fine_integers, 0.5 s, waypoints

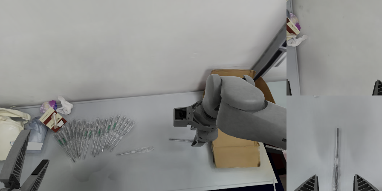R 533 -186 78, 0 -1 -100, 100 -4 0, 50. L 434 260 278, 94 3 -35, 35 0 94, 119. Camera 330 -22 782, 46 3 -89, 2 -100 -2
53350,-18589,7849,22609,21762,-85,5003,43429,25964,27780,14590,14910,10389,11921

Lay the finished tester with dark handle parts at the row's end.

53723,-21366,7730,22516,21845,-84,4964,43429,25964,27780,14590,14910,10389,11911
